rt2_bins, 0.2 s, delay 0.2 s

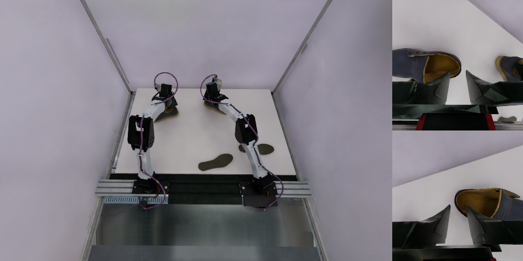R 617 -38 94, 84 5 -54, -12 -95 -27, 41. L 528 220 111, 70 3 -72, 34 -90 29, 40. Camera -156 48 946, 50 0 -87, 1 -100 0

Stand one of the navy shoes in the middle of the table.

0 131 130 122 128 127 129 138 130 127 122 128 128 128 138
